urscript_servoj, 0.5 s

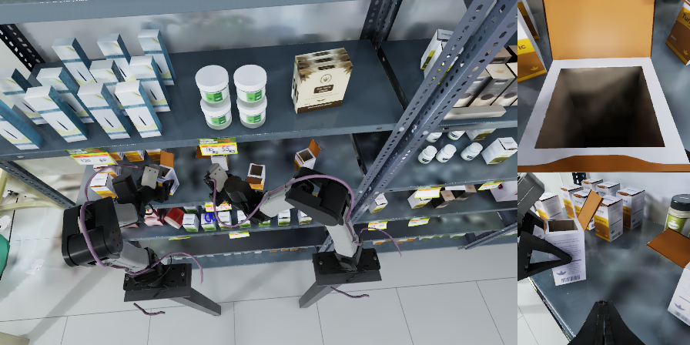R joints 61 115 52 47 11 7, 284 134 138, 63 73 -26, 74 -67 -7, 0. L joints 14 85 19 29 32 22, 334 305 82, 78 -34 -52, -40 -92 1, 56. Camera -190 -27 974, 51 -2 -86, -7 -100 -2
servoj([1.0636, 1.9997, 0.9052, 0.8282, 0.1976, 0.1262]) # right
rq_move(255) # right
servoj([0.2503, 1.4901, 0.3237, 0.5075, 0.5516, 0.3782]) # left
rq_move(96) # left

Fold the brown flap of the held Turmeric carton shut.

servoj([1.0668, 2.2532, 1.2048, 0.8939, 0.2861, 0.0346]) # right
servoj([0.4623, 1.6249, 0.4552, 0.2558, 1.0217, 0.8119]) # left
rq_move(112) # left
